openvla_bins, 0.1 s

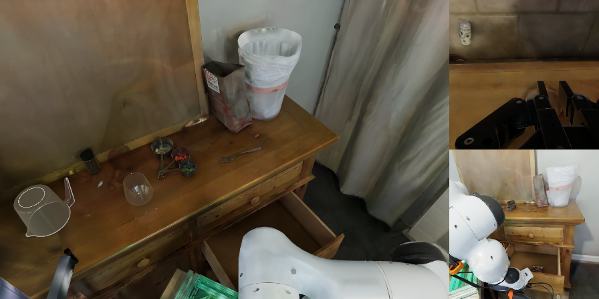R 302 554 1186, -26 37 89, -84 36 -40, 19. Camera 860, -1 -69 -73

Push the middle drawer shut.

128 128 128 128 128 128 58
